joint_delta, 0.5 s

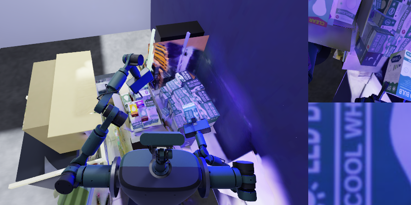R joints 124 -86 24 131 -40 -99 -153, 397 -233 390, 94 5 -34, 17 -93 32, 79. L joints -60 124 -87 38 -47 88 -62, 518 70 505, -3 -36 -93, 61 -74 27, 86. Camera -125 41 1369, 54 -2 -84, 1 -100 2

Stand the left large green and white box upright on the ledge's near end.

R390531513666367280453492 L500500500500500500500499
